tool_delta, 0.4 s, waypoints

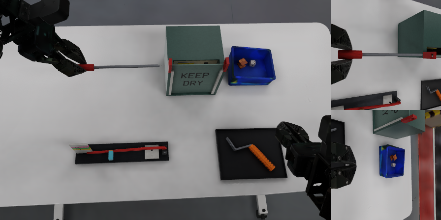R 323 704 252, -3 65 76, 100 0 4, 0. L -188 678 396, 50 87 3, 6 0 -100, 17. Camera 858, 3 92 38, 100 -4 0

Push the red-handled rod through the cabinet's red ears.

R500500500500500500500 L512494498500500502483
